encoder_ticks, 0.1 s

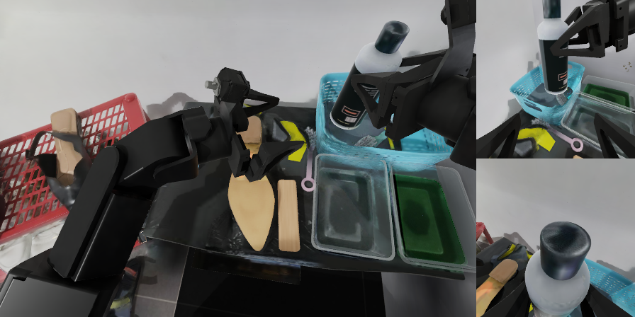R joints -31 5 12 -92 -21 16 55, 576 -61 232, 78 50 -37, 54 -84 1, 46. L joints 29 -17 -18 81 39 -46 -32, 516 53 191, 46 -86 -20, -88 -47 -1, 79. Camera 310 66 480, 44 13 -89, 14 -99 -8
1694,2100,2182,1003,1809,2231,2669,46,2382,1853,1848,2970,2490,1525,1682,79

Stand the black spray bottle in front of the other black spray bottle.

1706,2100,2182,995,1808,2230,2671,30,2428,1879,1821,2899,2486,1496,1693,76
